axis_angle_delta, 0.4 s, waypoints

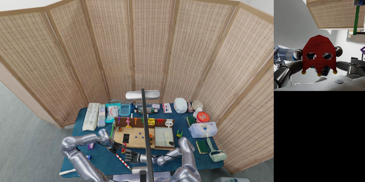R 277 129 146, 50 70 50, 23 45 -86, 63, tips -15 87 132, -23 143 135, -28 81 85, -45 82 78, -63 85 73. L 298 140 162, 1 -89 -45, 25 44 -86, 70, tips -1 80 135, 12 143 149, 16 84 79, 34 90 74, 51 88 66. Camera -105 22 1252, 69 -2 -73, -5 -100 -2

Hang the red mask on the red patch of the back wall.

right position: -0.1 0.1 0.1; rotation: 0.77 -0.06 0.63 0.3; gripper: 1.7; thumb: 0.0 0.0 0.0
left position: 1.7 1.0 0.9; rotation: 0.77 -0.31 -0.56 0.2; gripper: 7.7; thumb: 0.0 0.1 0.0; index: 0.0 0.0 0.0
